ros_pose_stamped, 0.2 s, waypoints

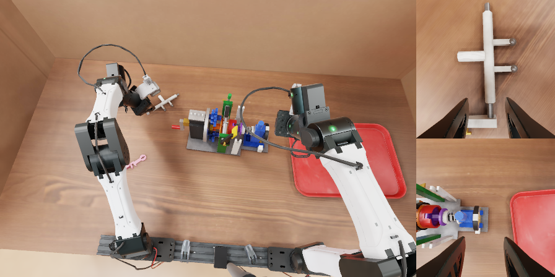R 375 -160 254, 56 -1 -83, -3 -100 -1, 41. L 524 316 39, 32 -38 -86, -76 -65 0, 39. Camera 36 57 868, 40 1 -92, 7 -100 2
right_pose: {position: {x: 0.3752, y: -0.1602, z: 0.2540}, orientation: {x: -0.956, y: 0.018, z: -0.292, w: 0.001}}
right_gripper: {position: 0.0411}
left_pose: {position: {x: 0.5243, y: 0.3160, z: 0.0390}, orientation: {x: 0.876, y: -0.406, z: 0.235, w: 0.110}}
left_gripper: {position: 0.0395}

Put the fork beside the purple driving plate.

right_pose: {position: {x: 0.3751, y: -0.1602, z: 0.2548}, orientation: {x: -0.958, y: 0.017, z: -0.287, w: 0.001}}
right_gripper: {position: 0.0418}
left_pose: {position: {x: 0.5251, y: 0.3046, z: 0.0223}, orientation: {x: 0.881, y: -0.398, z: 0.232, w: 0.105}}
left_gripper: {position: 0.0404}
